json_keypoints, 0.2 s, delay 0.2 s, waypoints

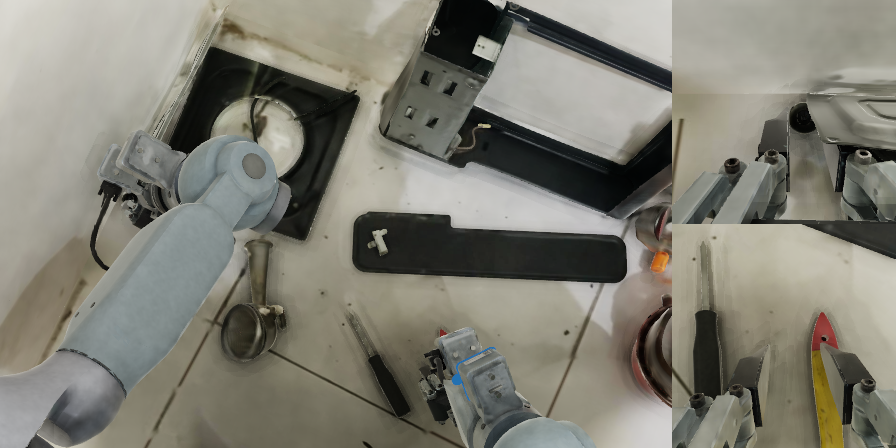R 266 -75 31, 47 20 -86, 39 -92 0, 35. L 478 299 22, 22 51 -83, 92 -40 0, 19. Camera 107 50 1188, 27 -1 -96, -2 -100 0
{"right": {"points": [209.8, -98.9, 133.9, 255.3, -49.5, 30.7, 276.8, -100.2, 30.6]}, "left": {"points": [451.5, 237.8, 121.7, 495.7, 291.2, 21.9, 459.9, 306.7, 21.9]}}

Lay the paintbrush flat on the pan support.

{"right": {"points": [196.3, -112.3, 151.0, 243.9, -63.5, 48.6, 264.5, -113.6, 48.6]}, "left": {"points": [451.4, 236.8, 122.1, 487.0, 294.0, 22.3, 468.6, 301.9, 22.3]}}
